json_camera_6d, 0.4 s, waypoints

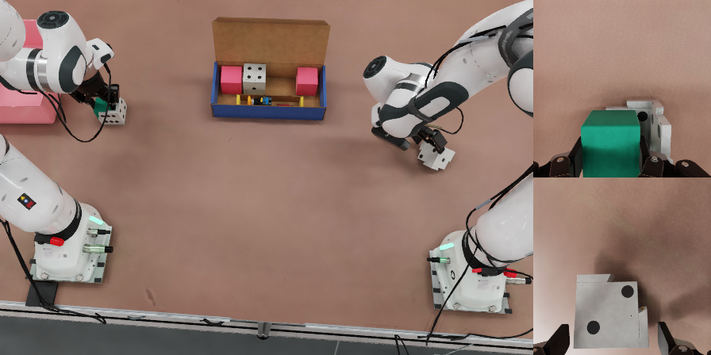R 475 -91 1267, 61 50 61, -46 -40 79, 83. L -483 -211 1295, -1 40 92, 100 0 2, 51. Camera 1166, 2 -39 -92
{"right": {"position": [0.475, -0.091, 1.267], "rotation": [-0.645, 0.764, 0.010, -0.463, -0.401, 0.790], "gripper": 0.083}, "left": {"position": [-0.483, -0.211, 1.295], "rotation": [-0.011, -0.918, 0.396, 1.000, -0.005, 0.018], "gripper": 0.051}}

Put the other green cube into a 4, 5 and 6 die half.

{"right": {"position": [0.476, -0.090, 1.265], "rotation": [-0.643, 0.765, 0.011, -0.462, -0.400, 0.792], "gripper": 0.079}, "left": {"position": [-0.484, -0.212, 1.295], "rotation": [-0.012, -0.918, 0.395, 1.000, -0.006, 0.016], "gripper": 0.016}}
